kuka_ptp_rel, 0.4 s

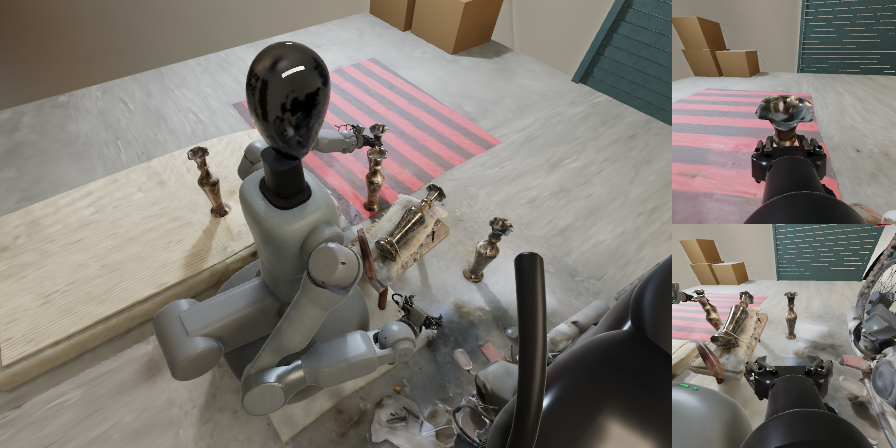R joints -112 78 72 136 16 -35 -43, 292 -319 406, 76 26 -59, 29 -96 -5, 97. L joints 4 -50 47 -25 -85 3 4, 781 562 289, 84 17 -51, 20 -98 0, 52. Camera -247 -588 1479, 35 53 -78, 84 -55 0

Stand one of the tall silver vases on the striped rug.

L: PTP_REL {A1 0.14, A2 -1.34, A3 0.06, A4 2.62, A5 0.07, A6 -0.56, A7 1.32}
L: GRIP(10.3)
